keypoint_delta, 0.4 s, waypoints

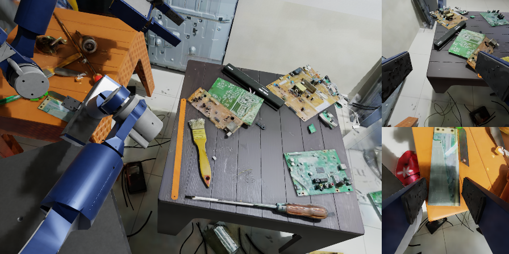R -254 548 374, -51 76 40, 38 -21 90, 47. L -6 414 588, 81 58 -7, -8 0 -100, 85. Camera 567, 7 84 55, 100 -8 0

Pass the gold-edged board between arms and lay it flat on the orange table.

R500499501498502493504499507 L502500497499500496500500505
